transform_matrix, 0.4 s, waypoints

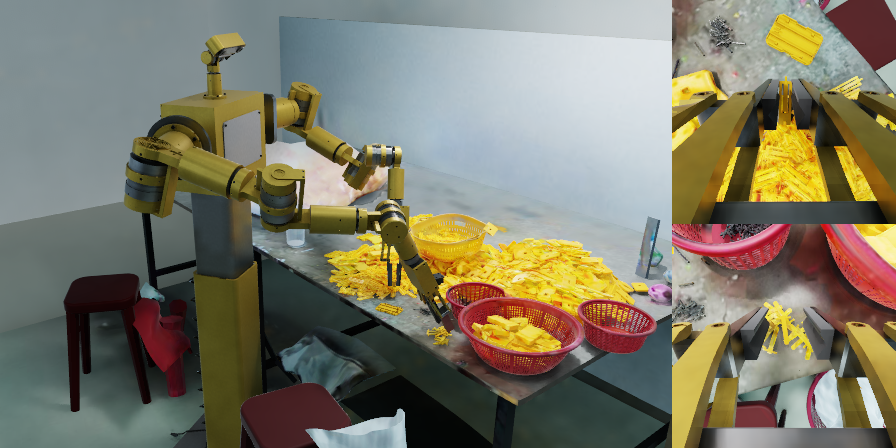R 689 -153 43, 35 32 -88, 67 -75 -1, 37. L 504 24 55, 11 -36 -93, -96 -27 -1, 13. Camera 940 -1675 873, -32 88 -34, 94 34 0
right matrix: 0.660 0.667 0.346 0.689 0.585 -0.745 0.321 -0.153 0.472 -0.010 -0.882 0.043; gripper: 0.037
left matrix: 0.250 -0.962 0.108 0.504 -0.891 -0.273 -0.363 0.024 0.379 -0.006 -0.925 0.055; gripper: 0.013

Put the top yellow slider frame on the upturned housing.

right matrix: 0.662 0.664 0.347 0.690 0.584 -0.748 0.317 -0.155 0.470 -0.007 -0.883 0.043
left matrix: 0.247 -0.962 0.115 0.504 -0.880 -0.272 -0.389 0.011 0.406 -0.005 -0.914 0.055; gripper: 0.009
